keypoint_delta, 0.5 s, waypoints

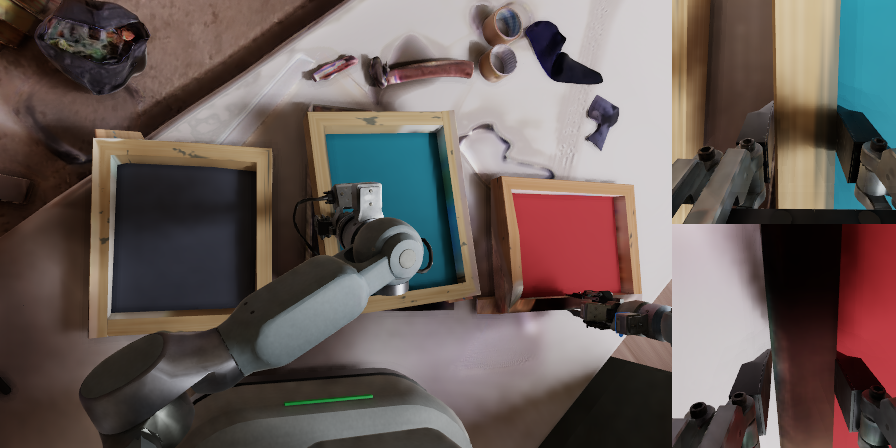R 899 908 -129, 0 100 7, 0 -7 100, 35. L 220 839 75, -6 97 24, 99 3 13, 32. Camera 940, 28 96 7, 96 -28 0

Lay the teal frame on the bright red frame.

R500500500500497535500503465 L504491504472499496536502505
